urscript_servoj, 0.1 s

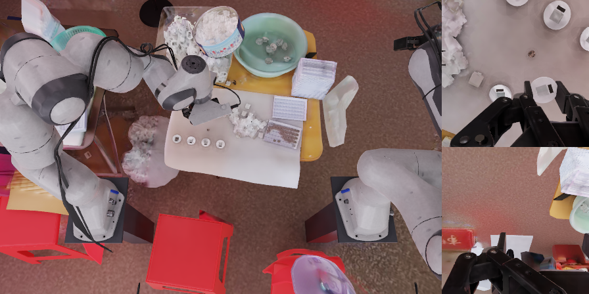R joints -3 -62 -8 -160 -2 127 -10, 352 -524 396, 48 2 -88, -3 100 1, 87. L joints -31 12 -20 -142 8 154 -79, 295 100 61, -1 0 -100, -35 94 0, 32. Camera -265 11 1217, 36 2 -93, 0 -100 -2
servoj([-0.0573, -1.0897, -0.1311, -2.7920, -0.0408, 2.2119, -0.1741]) # right
rq_move(1) # right
servoj([-0.5384, 0.2072, -0.3436, -2.4753, 0.1379, 2.6829, -1.3828]) # left
rq_move(161) # left

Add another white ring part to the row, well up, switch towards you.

servoj([-0.6425, 0.2300, -0.3269, -2.4331, 0.1771, 2.6602, -1.6734]) # left
rq_move(255) # left
